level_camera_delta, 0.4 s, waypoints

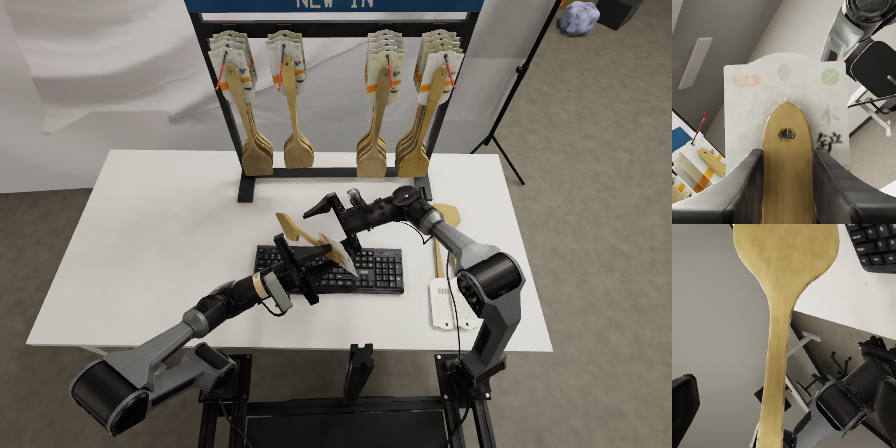R -40 768 432, -91 39 -14, 40 78 -48, 99. L -12 652 313, 91 -29 30, 41 74 -53, 27. Camera 1016, 0 86 51, 100 0 0

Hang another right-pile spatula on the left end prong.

R643539472535493451500 L458454595480458464473
